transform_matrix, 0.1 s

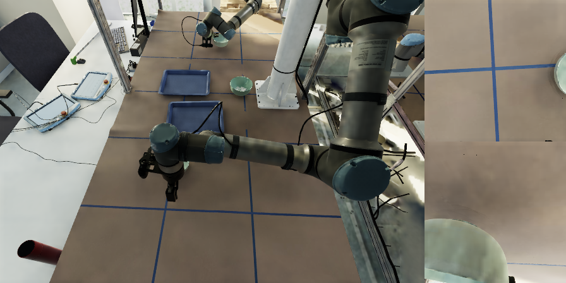R 431 -566 91, -24 -78 -58, 97 -23 -10, 5. L 525 790 249, 3 0 -100, -6 -100 0, 87. Camera 382 1126 999, 2 -59 -81, -100 -3 0
right matrix: 0.055 0.969 -0.239 0.431 0.583 -0.225 -0.780 -0.566 -0.810 -0.097 -0.578 0.091; gripper: 0.005
left matrix: 0.998 -0.059 0.027 0.525 -0.059 -0.998 -0.004 0.790 0.027 0.003 -1.000 0.249; gripper: 0.087

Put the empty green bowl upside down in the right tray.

right matrix: 0.209 0.967 -0.147 0.433 0.572 -0.243 -0.783 -0.560 -0.793 0.080 -0.604 0.113; gripper: 0.000
